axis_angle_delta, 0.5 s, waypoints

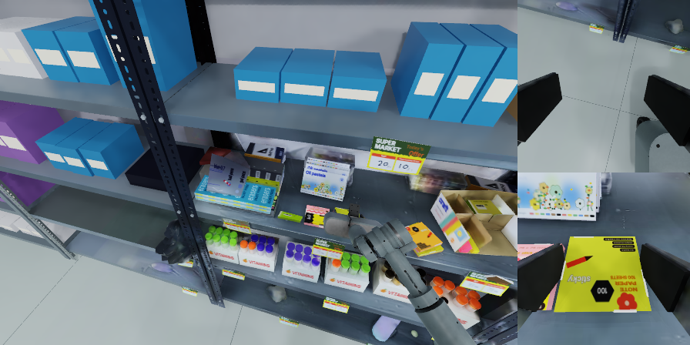R 769 -253 34, 76 -19 -62, -24 -97 0, 77. L 417 406 -278, 43 0 -90, -1 -100 -1, 88. Base. Camera 260 2 679, 74 4 -67, 3 -100 -2

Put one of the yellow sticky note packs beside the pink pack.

right position: 0.2 0.1 -0.5; rotation: -0.33 -0.37 0.87 1.0; gripper: 7.2
base: 0.0 0.0 0.0
